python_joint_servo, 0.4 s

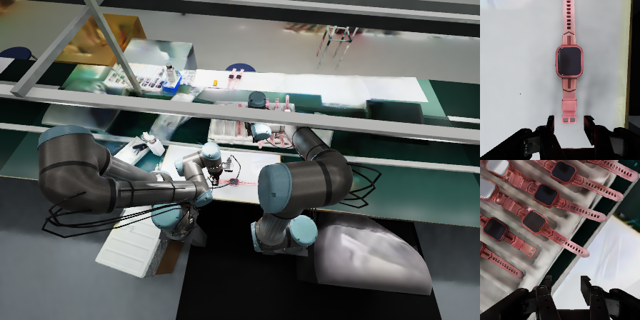R joints 103 -82 112 -123 -91 -114, 473 -42 134, 5 0 -100, -80 -60 -4, 45. L joints 31 -106 151 -136 -90 -152, 251 124 34, 0 0 -100, -100 -5 0, 46. Camera -159 -21 1058, 47 3 -88, 10 -99 2
right.servo_j([1.793, -1.428, 1.955, -2.152, -1.587, -1.994])
right.gripper.move(0.045)
left.servo_j([0.544, -1.843, 2.635, -2.365, -1.569, -2.645])
left.gripper.move(0.046)

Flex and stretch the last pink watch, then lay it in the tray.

right.servo_j([1.790, -1.638, 2.371, -2.321, -1.577, -1.588])
right.gripper.move(0.046)
